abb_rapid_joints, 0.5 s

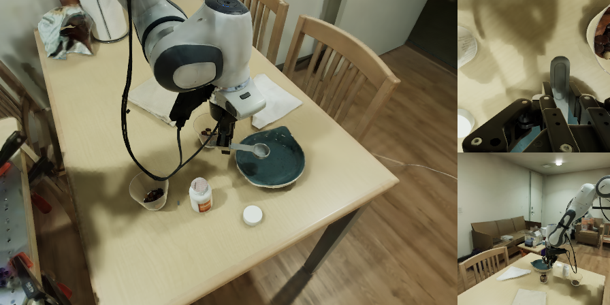R joints 1 37 -3 -118 6 155 32, 580 -24 76, 0 1 -100, 61 79 1, 21. Camera 356 -429 620, 31 55 -78, 87 -49 0
MoveAbsJ [0.7,37.2,-2.8,-118.2,5.9,155.3,31.8], vmax, fine, tool0;
g_MoveTo 21.3;

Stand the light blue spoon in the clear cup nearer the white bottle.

MoveAbsJ [-1.8,23.2,-2.3,-124.6,0.4,128.2,12.3], vmax, fine, tool0;
g_MoveTo 0.3;
